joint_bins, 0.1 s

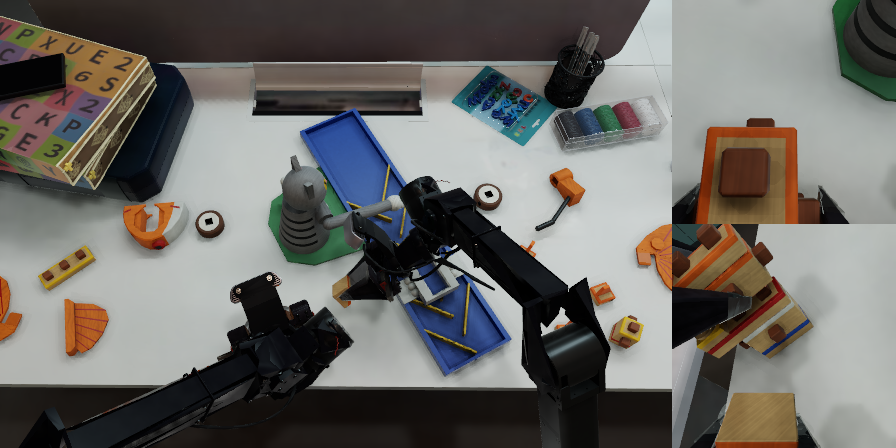R joints 23 124 96 -56 -63 -49, 333 1 97, -32 84 -45, 84 4 -54, 31. L joints -53 91 60 -44 -44 -70, 284 125 96, 64 28 -72, 40 -91 0, 54. Camera 5 1 938, 47 2 -88, 0 -100 -2

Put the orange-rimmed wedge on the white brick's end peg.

128 128 128 128 128 128 0 128 128 128 128 128 128 36
